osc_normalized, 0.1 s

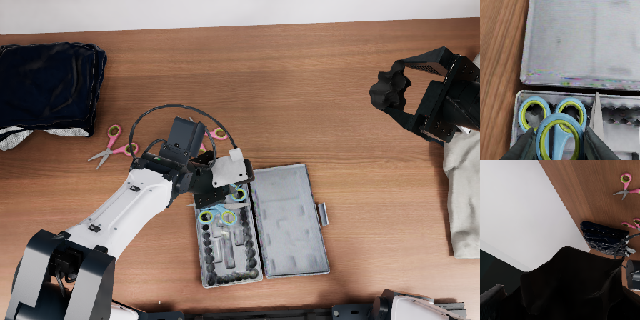R 325 -211 387, 61 51 -60, -79 41 -46, 68. L 282 46 89, 12 -57 -82, -98 -19 -2, 30. Camera 29 33 896, 36 -1 -93, -4 -100 0

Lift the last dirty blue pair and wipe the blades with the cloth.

[0.000, 0.000, 0.000, 0.000, 0.000, 0.000, 0.39, -0.001, 0.102, -0.007, 0.005, 0.007, -0.024, 1.00]
